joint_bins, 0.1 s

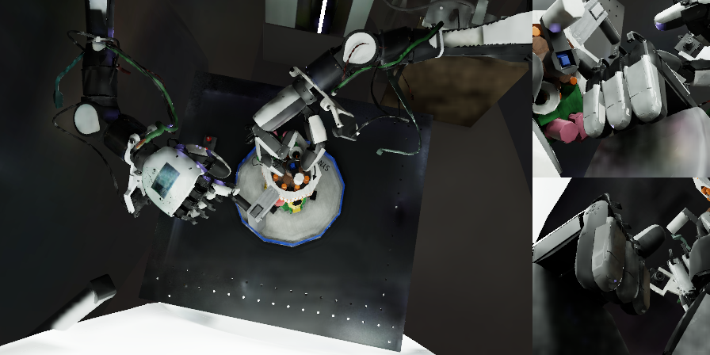R joints -18 -68 100 -56 57 28, 508 -92 221, -36 79 -49, -69 -58 -43, 24, tips 19 97 73, 20 48 77, 16 74 8, 35 72 0, 52 73 -14. L joints 8 -73 42 70 33 60, 453 9 187, 46 23 -86, 45 -89 0, 27, tips 32 -95 69, 30 -41 69, 20 -72 11, 36 -69 -3, 50 -67 -14. Camera 735 22 1182, -25 -5 -97, -22 98 0

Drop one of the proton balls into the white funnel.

128 127 132 111 136 128 81 128 128 128 128 128 128 128 128 128 128 128 128 128 128 128 123 129 127 120 130 134 99 128 128 128 128 128 128 128 128 128 128 128 128 128 128 128
